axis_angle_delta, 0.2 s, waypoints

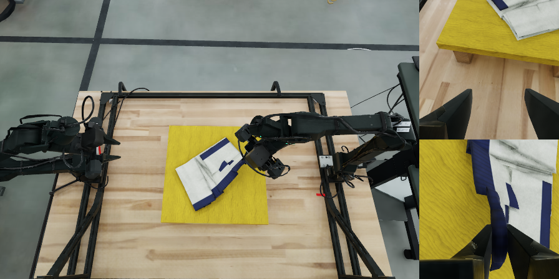R 0 -103 203, -12 53 -84, 69 65 31, 12. L 24 319 229, 12 -74 -66, -99 -16 0, 44. Camera -306 15 1041, 41 0 -91, 0 -100 0

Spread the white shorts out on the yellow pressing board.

right position: -0.8 0.6 3.3; rotation: 0.59 -0.59 0.55 9.8; gripper: 0.0
left position: 0.0 0.0 0.0; rotation: 0.63 0.23 0.74 0.1; gripper: 4.4
